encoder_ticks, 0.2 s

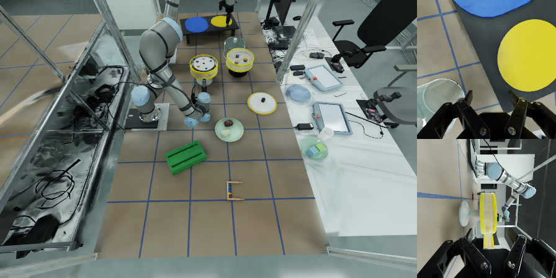R joints 62 -64 124 -59 -28 88, 399 -168 132, 0 100 0, 0 0 100, 88. L joints -60 -116 -86 -65 93 -136, 627 603 157, 0 6 -100, 23 97 5, 88. Camera 424 -1125 998, 0 49 -87, 100 -1 -1
2749,1315,3456,1373,1727,3054,88,1369,726,1068,1304,3101,498,88

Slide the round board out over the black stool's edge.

2749,1315,3456,1373,1727,3054,88,1448,718,1046,1337,3116,325,88
